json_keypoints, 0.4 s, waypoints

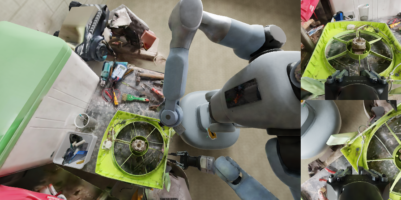R 371 68 153, 0 -1 -100, 77 64 -1, 16. L 355 272 154, 80 -7 -60, -22 -96 -18, 24. Camera 456 142 928, 0 -27 -96, -100 1 0
{"right": {"points": [371.6, 68.5, 272.9, 357.4, 56.1, 153.0, 385.0, 78.9, 152.7]}, "left": {"points": [259.0, 279.9, 225.6, 349.9, 250.7, 149.6, 359.5, 292.8, 157.8]}}

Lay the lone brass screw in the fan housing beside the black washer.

{"right": {"points": [370.9, 68.2, 278.9, 357.6, 56.2, 158.9, 384.9, 78.9, 158.9]}, "left": {"points": [259.8, 278.5, 225.3, 350.5, 250.0, 149.0, 360.3, 291.9, 157.5]}}
